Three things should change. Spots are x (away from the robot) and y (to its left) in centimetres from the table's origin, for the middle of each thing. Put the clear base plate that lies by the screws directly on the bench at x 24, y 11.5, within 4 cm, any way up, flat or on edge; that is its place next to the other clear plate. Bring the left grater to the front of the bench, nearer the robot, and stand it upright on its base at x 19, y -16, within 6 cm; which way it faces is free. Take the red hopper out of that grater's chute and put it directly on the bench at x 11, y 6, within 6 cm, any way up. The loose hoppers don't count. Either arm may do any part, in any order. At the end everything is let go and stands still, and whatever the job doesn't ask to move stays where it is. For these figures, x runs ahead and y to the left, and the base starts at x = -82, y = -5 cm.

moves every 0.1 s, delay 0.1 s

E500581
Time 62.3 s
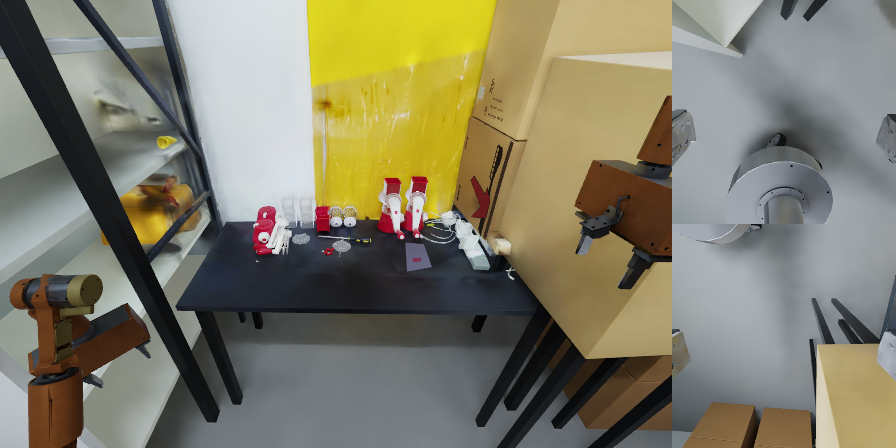C534 R610583339499600490503510599084e591456285 L384654337499599517576490564084e403649277 E500536

L499501498 E500581
L499501498 E500533
hold
hold
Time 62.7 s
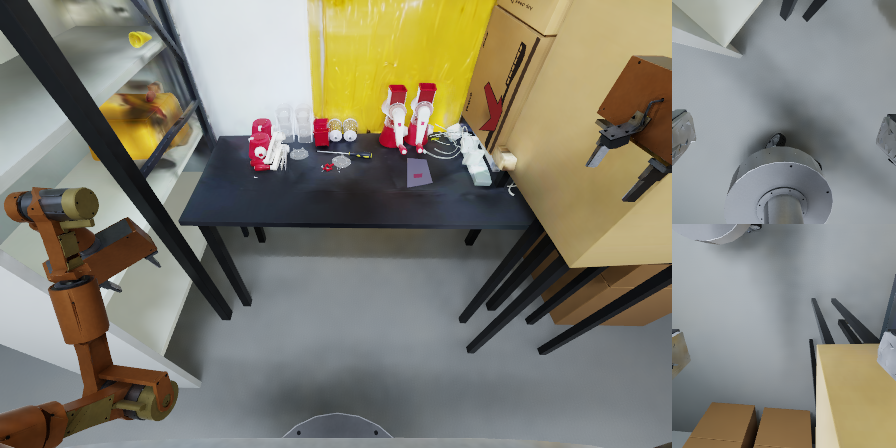C550 R610578338499600490503510599084e591452283 L384649336499599517576490564084e403644275 E500550

hold
B505499499
B510499499
B515498499
B518497499
B518497500
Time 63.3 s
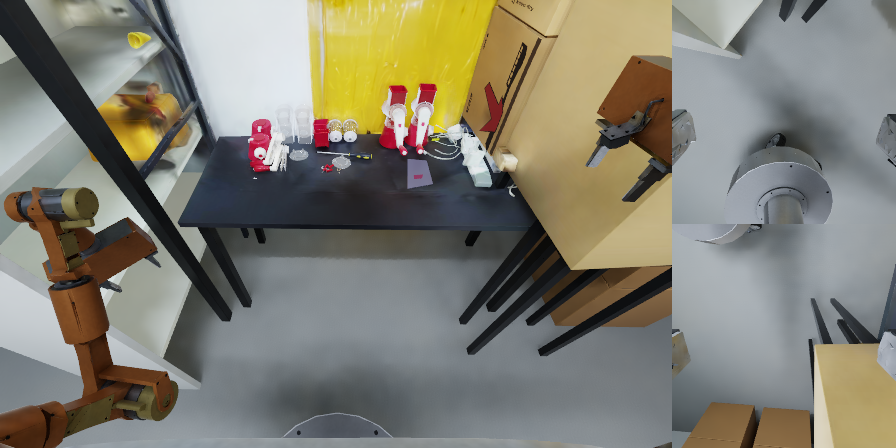C550 R610578338499600490503510599084e591452283 L384649336499599517576490564084e403644275 E500550

B518497500
B518497500
B518497499
B519497499
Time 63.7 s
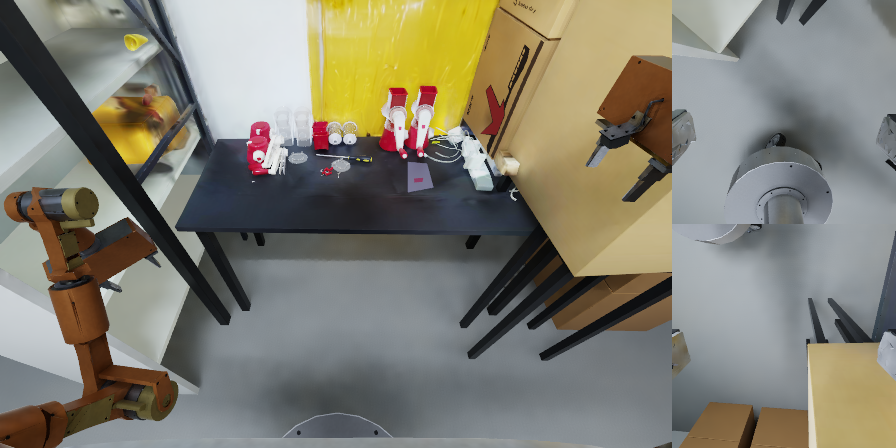C550 R610578338499600490503510599084e591452283 L384649336499599517576490564084e403644275 E500550

B519496499
B519496500
B519496500
B518497499
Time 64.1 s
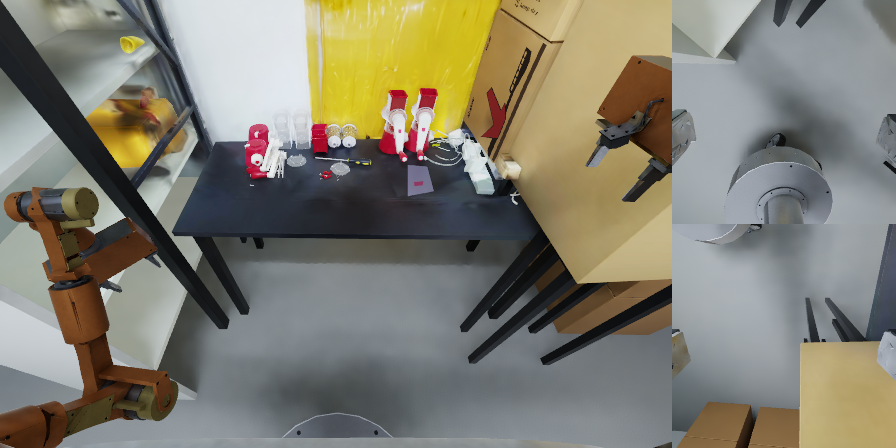C550 R610578338499600490503510599084e591452283 L384649336499599517576490564084e403644275 E500550

B518497499
B518497499
B518497500
B519497500
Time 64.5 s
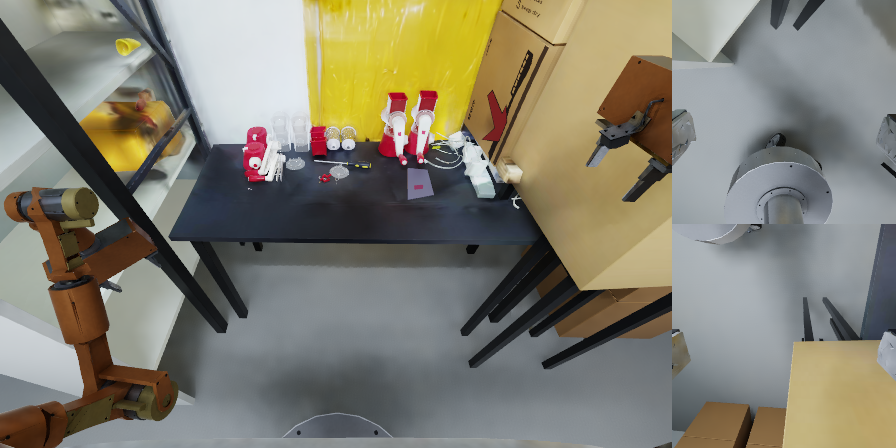C550 R610578338499600490503510599084e591452283 L384649336499599517576490564084e403644275 E500550

B519497499
B519497499
B518497499
B518497499
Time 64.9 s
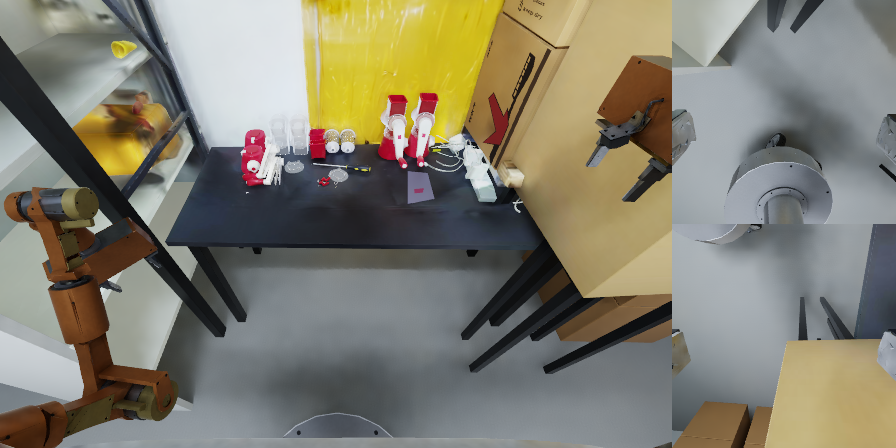C550 R610578338499600490503510599084e591452283 L384649336499599517576490564084e403644275 E500550

B518497500
B518496500
B518496499
B519496499
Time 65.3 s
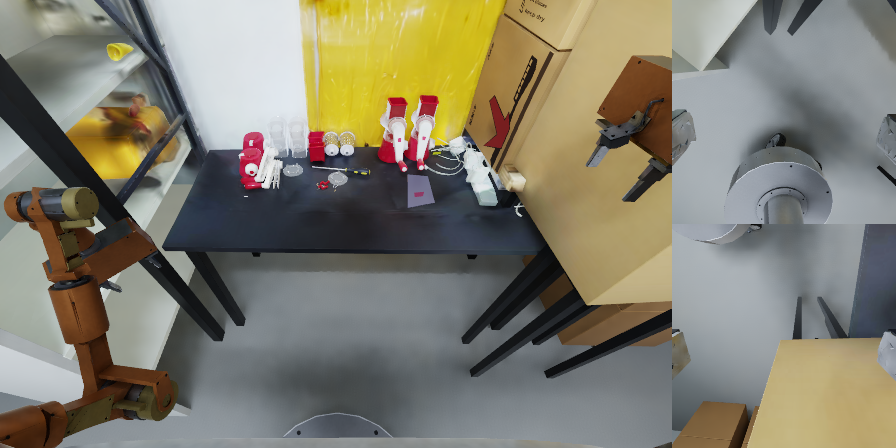C550 R610578338499600490503510599084e591452283 L384649336499599517576490564084e403644275 E500550

B519497499
B519497500
B519497500
B518497499
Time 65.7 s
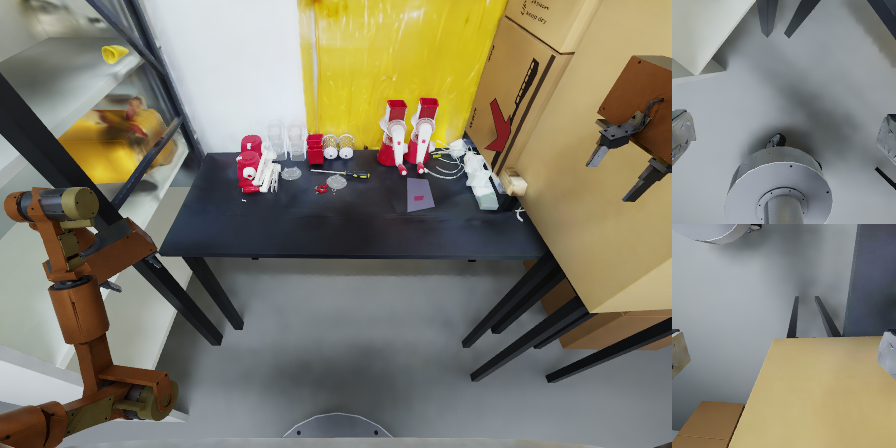C550 R610578338499600490503510599084e591452283 L384649336499599517576490564084e403644275 E500550

B518497499
B518497499
B518497499
B519497500
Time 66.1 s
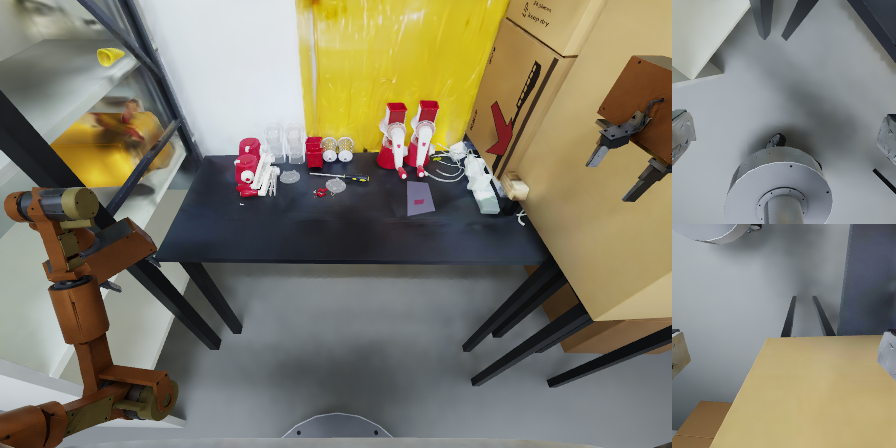C550 R610578338499600490503510599084e591452283 L384649336499599517576490564084e403644275 E500550

B519497500
B519497499
B518496499
B518496499
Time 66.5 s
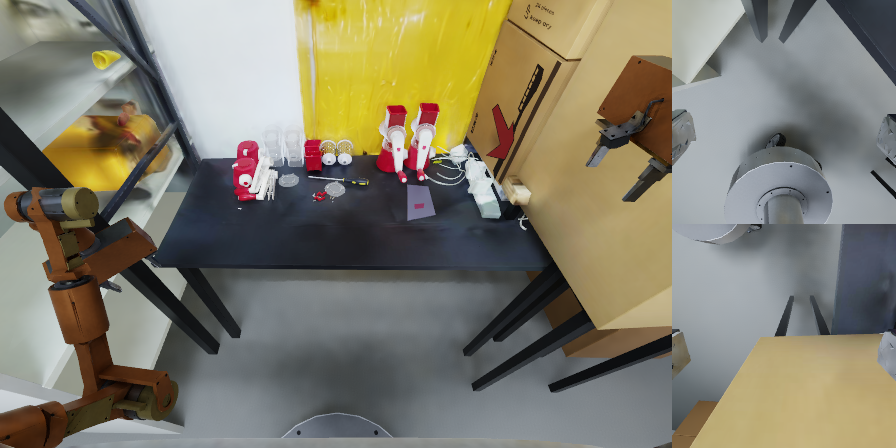C550 R610578338499600490503510599084e591452283 L384649336499599517576490564084e403644275 E500550

B518496500
B518497500
B519497499
B519497499
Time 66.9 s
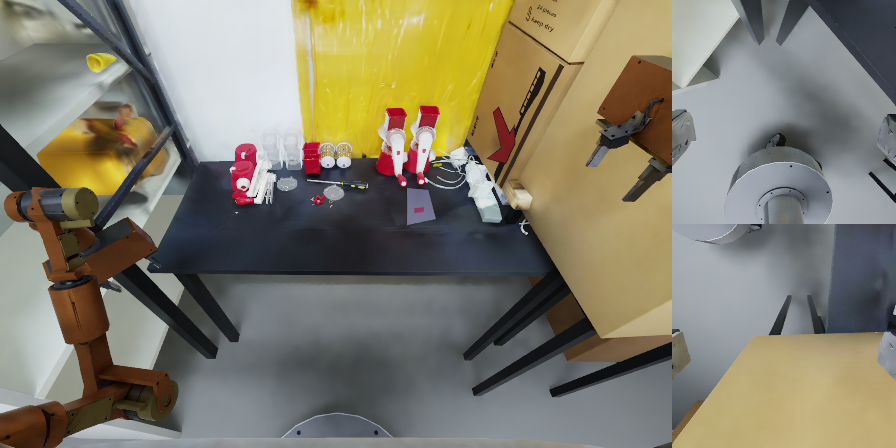C550 R610578338499600490503510599084e591452283 L384649336499599517576490564084e403644275 E500550

B519497499
B519497500
B518497500
B518497499
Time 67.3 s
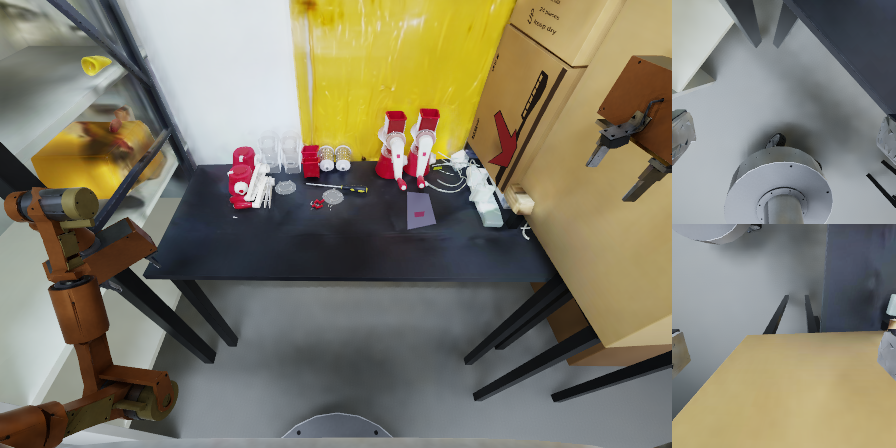C550 R610578338499600490503510599084e591452283 L384649336499599517576490564084e403644275 E500550

B518497499
B518497499
B519497499
B519496500
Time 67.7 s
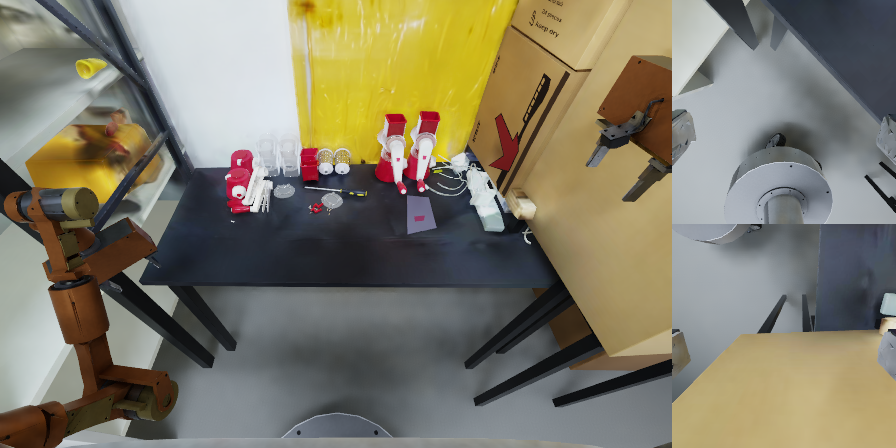C550 R610578338499600490503510599084e591452283 L384649336499599517576490564084e403644275 E500550

B519496500
B518496499
B518497499
B518497499
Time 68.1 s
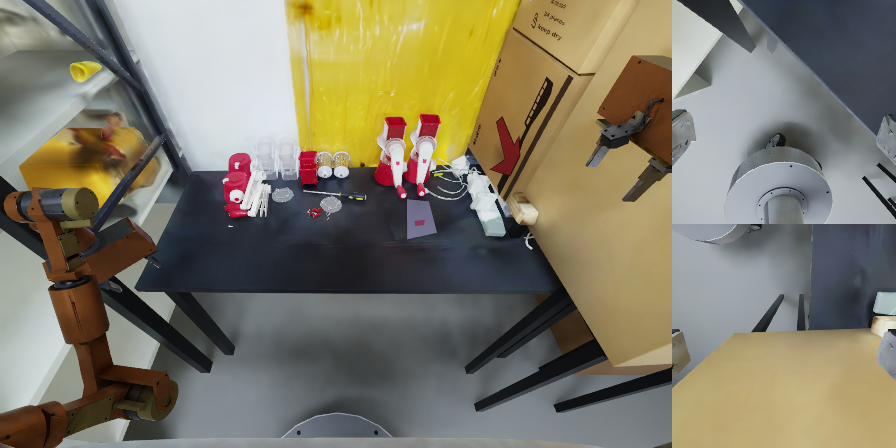C550 R610578338499600490503510599084e591452283 L384649336499599517576490564084e403644275 E500550

B518497499
B519497500
B519497500
B519497499
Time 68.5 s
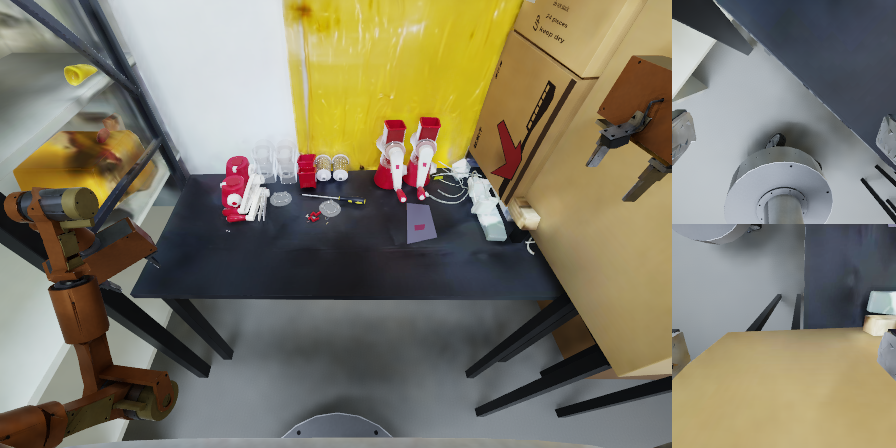C550 R610578338499600490503510599084e591452283 L384649336499599517576490564084e403644275 E500550

B519497499
B518497499
B518497500
B518497500
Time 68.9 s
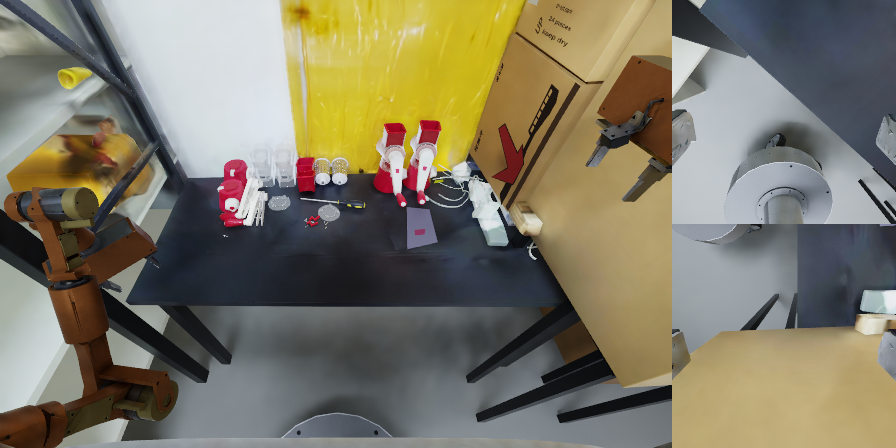C550 R610578338499600490503510599084e591452283 L384649336499599517576490564084e403644275 E500550

B518496499
B519496499
B519496499
B519497499
